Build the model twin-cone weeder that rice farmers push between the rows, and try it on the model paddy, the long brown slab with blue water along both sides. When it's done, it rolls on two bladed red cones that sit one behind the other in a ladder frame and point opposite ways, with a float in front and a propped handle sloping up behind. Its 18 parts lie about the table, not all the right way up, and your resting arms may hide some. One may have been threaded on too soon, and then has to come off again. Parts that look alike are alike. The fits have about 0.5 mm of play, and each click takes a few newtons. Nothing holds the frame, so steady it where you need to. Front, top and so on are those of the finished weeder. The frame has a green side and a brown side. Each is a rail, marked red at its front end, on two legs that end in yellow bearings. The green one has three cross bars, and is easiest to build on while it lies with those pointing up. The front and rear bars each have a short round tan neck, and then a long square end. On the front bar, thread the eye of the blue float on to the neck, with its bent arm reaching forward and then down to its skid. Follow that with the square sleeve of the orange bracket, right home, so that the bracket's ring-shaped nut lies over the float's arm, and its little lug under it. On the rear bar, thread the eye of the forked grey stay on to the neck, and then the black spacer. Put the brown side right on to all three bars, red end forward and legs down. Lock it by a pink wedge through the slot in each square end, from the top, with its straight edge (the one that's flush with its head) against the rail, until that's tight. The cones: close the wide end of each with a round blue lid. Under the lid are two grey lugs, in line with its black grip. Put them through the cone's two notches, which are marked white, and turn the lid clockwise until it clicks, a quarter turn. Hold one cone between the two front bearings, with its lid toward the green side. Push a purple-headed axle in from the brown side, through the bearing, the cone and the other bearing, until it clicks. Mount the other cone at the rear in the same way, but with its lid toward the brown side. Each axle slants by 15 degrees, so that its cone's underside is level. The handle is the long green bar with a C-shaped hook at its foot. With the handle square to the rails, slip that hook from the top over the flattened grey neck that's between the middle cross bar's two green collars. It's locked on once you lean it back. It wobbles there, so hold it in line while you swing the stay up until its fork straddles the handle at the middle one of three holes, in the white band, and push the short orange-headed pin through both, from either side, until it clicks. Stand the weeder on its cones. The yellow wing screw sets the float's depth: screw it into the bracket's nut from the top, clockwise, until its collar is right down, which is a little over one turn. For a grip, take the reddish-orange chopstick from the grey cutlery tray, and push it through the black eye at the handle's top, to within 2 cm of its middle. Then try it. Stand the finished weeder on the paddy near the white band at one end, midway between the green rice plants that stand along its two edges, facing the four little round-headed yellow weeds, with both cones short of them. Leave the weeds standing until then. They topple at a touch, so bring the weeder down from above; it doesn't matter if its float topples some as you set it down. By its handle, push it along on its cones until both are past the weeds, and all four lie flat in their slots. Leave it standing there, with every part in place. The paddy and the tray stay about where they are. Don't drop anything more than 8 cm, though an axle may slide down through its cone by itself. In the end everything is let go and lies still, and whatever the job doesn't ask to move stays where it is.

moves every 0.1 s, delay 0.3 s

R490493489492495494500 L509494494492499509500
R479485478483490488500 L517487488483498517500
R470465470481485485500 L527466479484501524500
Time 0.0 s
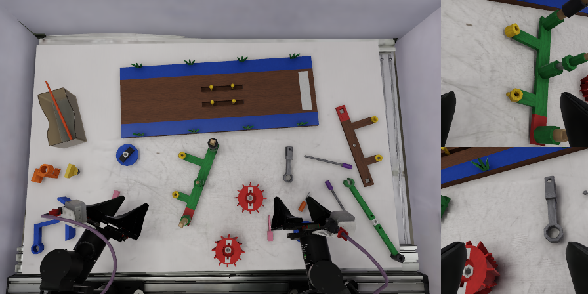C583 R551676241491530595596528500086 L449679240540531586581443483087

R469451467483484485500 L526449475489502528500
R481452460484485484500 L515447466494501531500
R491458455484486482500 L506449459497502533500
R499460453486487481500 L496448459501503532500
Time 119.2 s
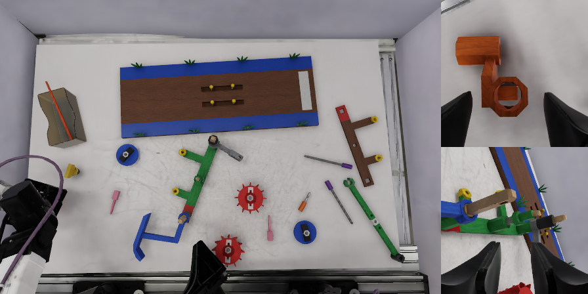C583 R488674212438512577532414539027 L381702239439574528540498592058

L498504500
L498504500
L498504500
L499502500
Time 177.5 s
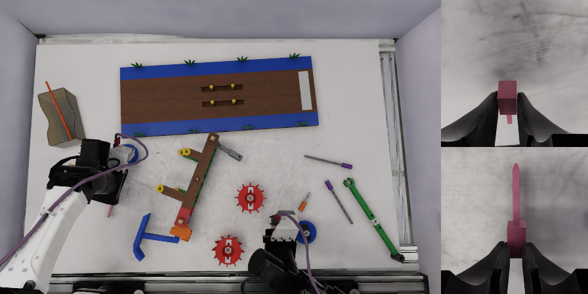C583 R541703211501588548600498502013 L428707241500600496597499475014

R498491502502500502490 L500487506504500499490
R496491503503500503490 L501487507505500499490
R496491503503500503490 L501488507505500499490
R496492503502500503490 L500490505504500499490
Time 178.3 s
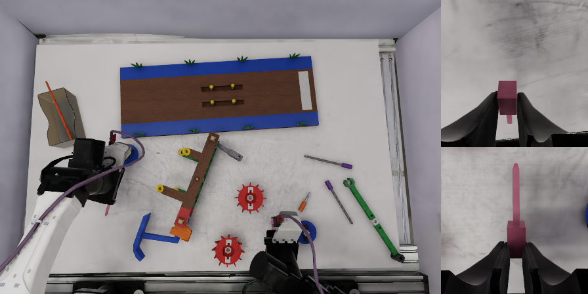C583 R541700212499587549600500502013 L428702242500600500597500475014

L500503499
L500503499
L500502499
L500502500
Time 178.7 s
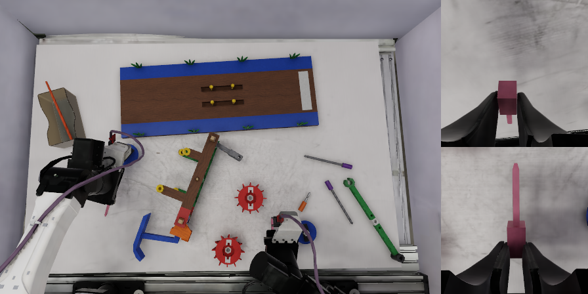C583 R541700212499587549600500501013 L428702242500600499597499475014

L500502500
L500502500
L500502500
L500502500
L500502500
L500502500
L500502500
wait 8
R500485500497495497490 L520493521516515493490
R500471499494489494490 L540485542532530486490
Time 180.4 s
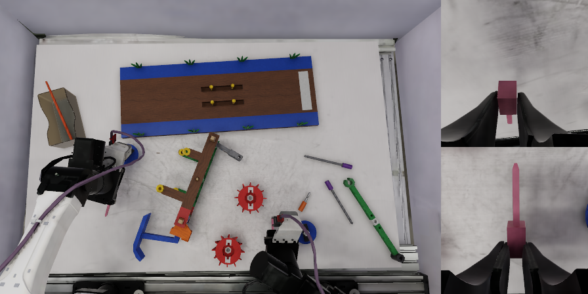C583 R541700212500587549600500501013 L428702242500600498597499475014

R482455516487468492490 L556472550543541482490
R464445534482449491490 L566459549549546481490
R458453553482440492490 L567447543551546482490
R458464561485436495490 L568442537551545484490
R468475565490437499490 L567437526551545486490
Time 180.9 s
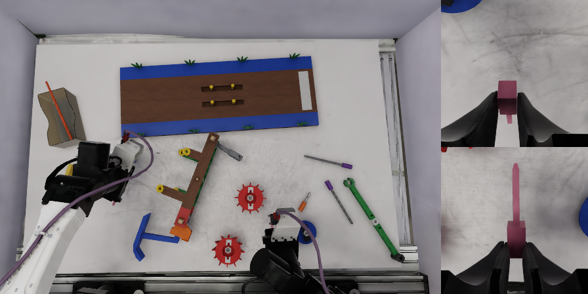C583 R537689217496590543598497518013 L439698251515596523585499447014

R473480569494438503490 L568431519552544487490
R479486572499443506490 L565426509553542488490
R483491573502447509490 L562421503555539488490
R489495562504457509490 L556428495554536489490
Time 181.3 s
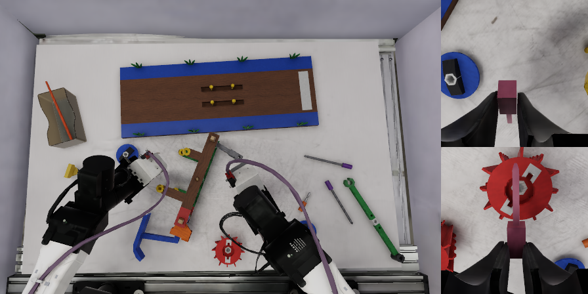C583 R525679242481594527577498564013 L457684258542576549557520421014

R492497553504466508490 L552435491553533489490
R488500534503476506490 L545455485549529490490
R481501522502482505490 L540469480546526490490
R477503510500488505490 L530485476536521492490
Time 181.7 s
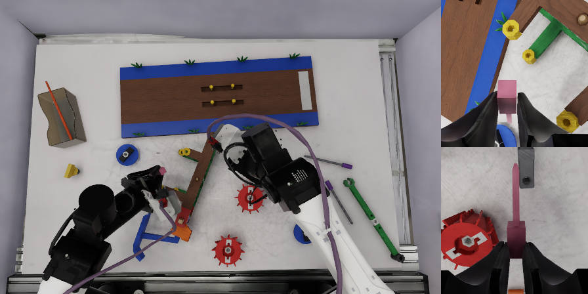C583 R522679266467592520548498588013 L473668256567547558531553421014

R476503505499491504490 L522491475528517493490
R480501501498494504490 L514484484522511493490
R483499499499495503490 L509479491517507494490
R485498496498495503490 L506477496513504494490
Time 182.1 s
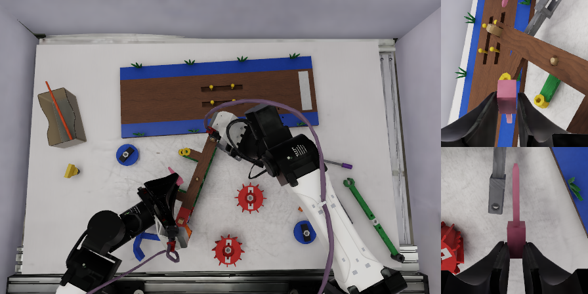C583 R520680273463591518538497592013 L481670250580530551516572433014

R486497495499496503490 L505480497510503495490
R486497495499496503490 L504483496508502496490
R487497495499496503490 L503486496507502496490
R488497496499496503490 L502488496505502497490
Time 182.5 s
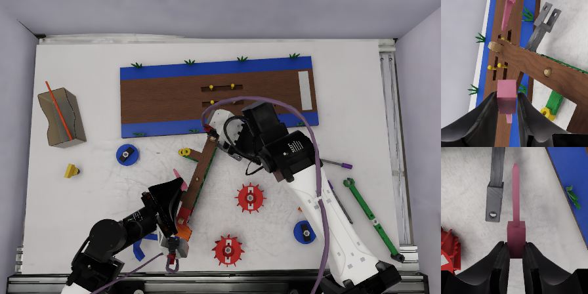C583 R519681274462591518537497593013 L483669248583524550515577438014

R492498498499497502490 L501493498503501498490
R497500499 L501497499
hold
R501502499 L500502500
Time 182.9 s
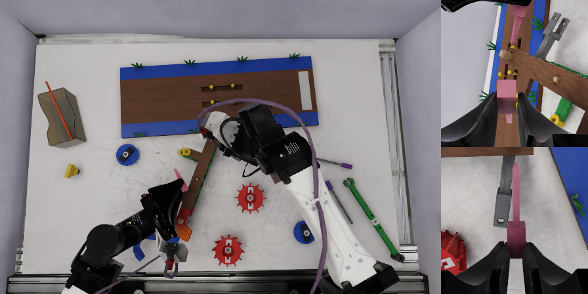C583 R516680273460590517534498594013 L484665247585518550516581443014

L499503500
L499502500
L499502500
hold
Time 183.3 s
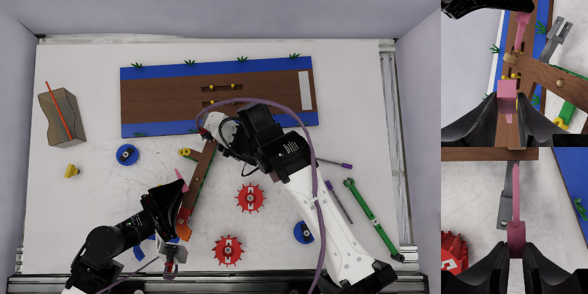C583 R515680272459590516534499594013 L484664247585518550516581443014

hold
hold
L499502501
L499502501
L499502501
L499502501
L499502500
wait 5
R498500501
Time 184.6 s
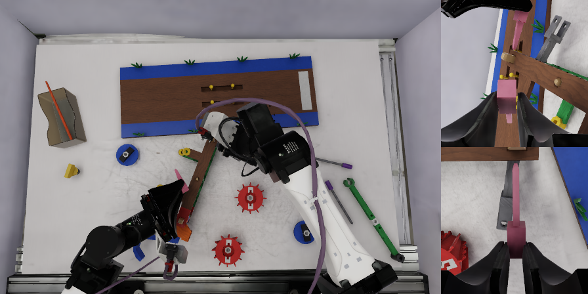C583 R515680272459590516534499594013 L484665247585518549516581443014

R495500503
R496500503
R496499503
R497497501
R497495501
R497494501
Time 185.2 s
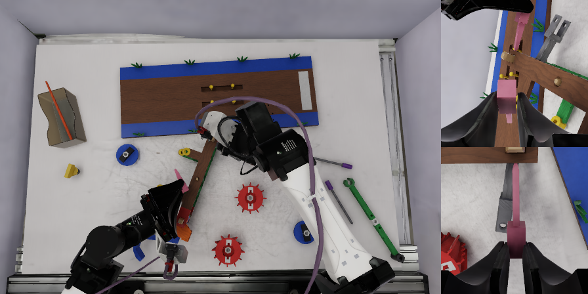C583 R515681273460590515534500594013 L484665247585518550516581443014

R497495501
R497496501
R499499500
R500500500
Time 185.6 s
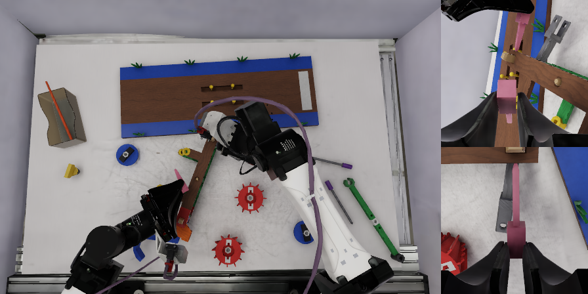C583 R515681273460590515533499594013 L484665247585518550516581443014

R500500500
hold
R497500502500500502490
R495500503
R494500503
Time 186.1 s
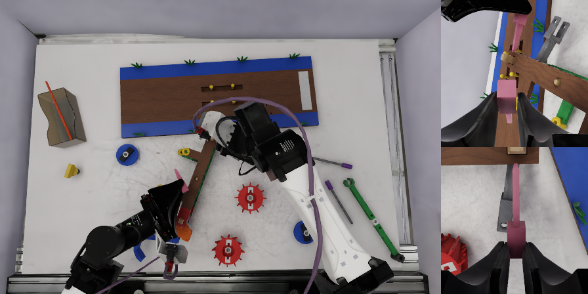C583 R514680273460590515533499594013 L484665247585518550516581443014

R492500504501499503490
R490501504501499503490
R491501503500499503490
R493501503500499503490
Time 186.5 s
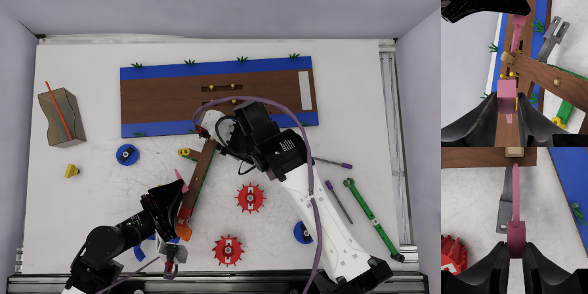C583 R514680273459590516534499594013 L484665247585518550516581443014

R494501503
R496500502
R496500502
R496500501
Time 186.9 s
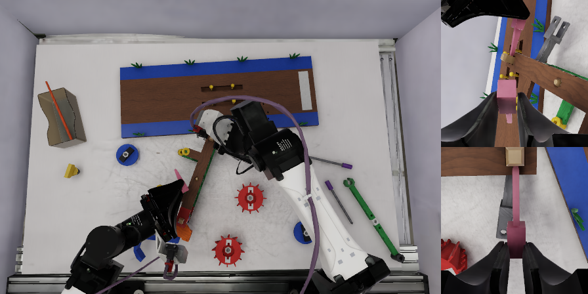C583 R513680274459590516534499594013 L484665247585518550516580443014

R496500501
R498500501
hold
hold
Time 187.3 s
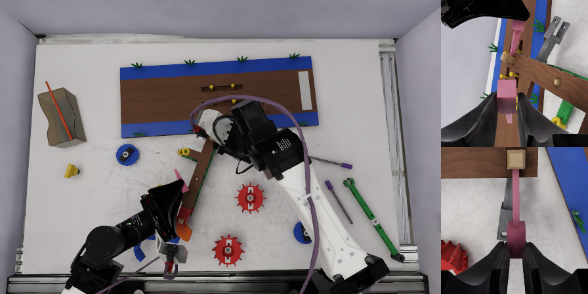C583 R512680274458589516533499594013 L484665247585518550516580443014

hold
hold
hold
hold
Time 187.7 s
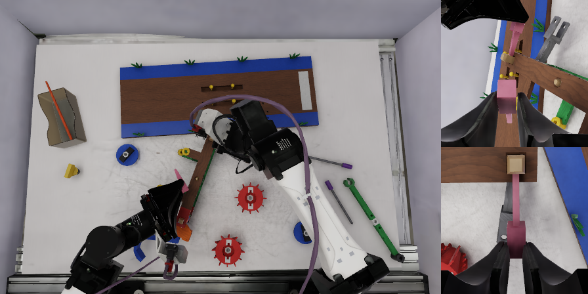C583 R511680274457589516533499594013 L484665247585518550516580443014

R498501500
R495501501
R492501502
R491501503
R493500501
R494499501
R495500501
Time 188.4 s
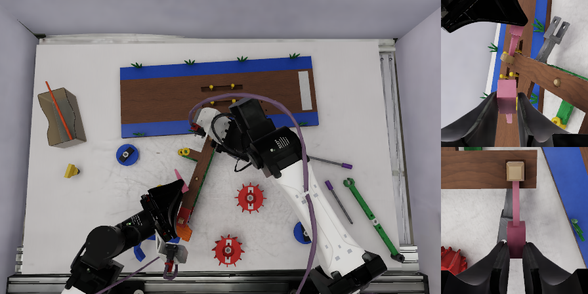C583 R509681275455588515532500595013 L484665247585518550516580443014

R495499501
R496499501
hold
R501499499
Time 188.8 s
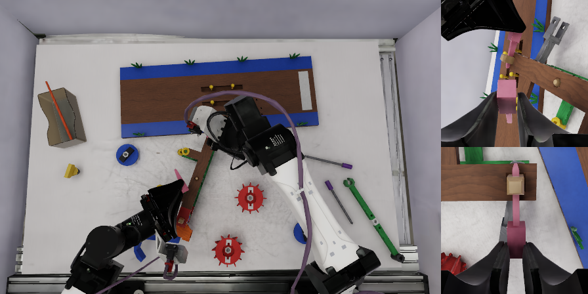C583 R507681276455588515532500595013 L484665247585518550516580443014

R501499498
R501499498
R501499498
R502499499
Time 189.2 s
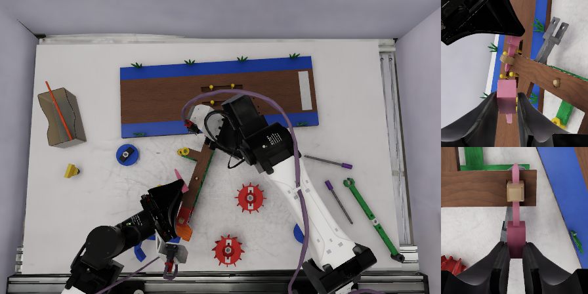C583 R507681276455588515532501595013 L484665247585518550516580443014

R502499499
R502499499
R502499499
R502499499
R502499499
